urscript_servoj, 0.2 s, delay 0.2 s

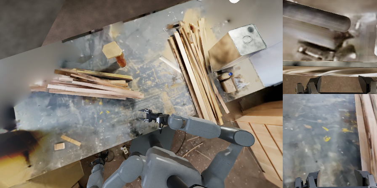R joints 36 73 -70 111 74 -28 -14, 277 282 236, -11 76 -64, 93 32 21, 58. L joints -35 61 137 -78 -67 -11 11, -215 537 -203, 31 24 -92, 62 -78 1, 64. Camera 278 267 1185, 17 6 -98, 31 -95 0
servoj([0.6370, 1.2720, -1.2195, 1.9293, 1.2981, -0.4898, -0.2423]) # right
rq_move(89) # right
servoj([-0.6120, 1.0593, 2.3857, -1.3655, -1.1773, -0.1971, 0.1966]) # left
rq_move(73) # left

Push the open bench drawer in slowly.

servoj([-0.6181, 1.0455, 2.3658, -1.3771, -1.1862, -0.1861, 0.1823]) # left
rq_move(69) # left
